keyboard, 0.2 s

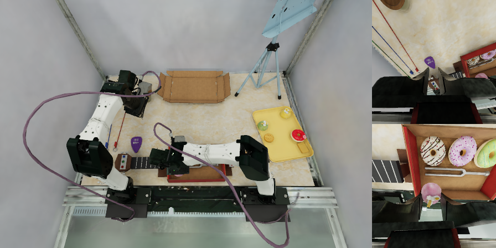R -71 874 262, -2 94 33, 100 2 2, 45. L -250 772 494, 16 93 33, 91 0 -42, 24. Camera 960, -4 87 50, 100 4 0

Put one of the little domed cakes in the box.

R> f6 x4 L> x1
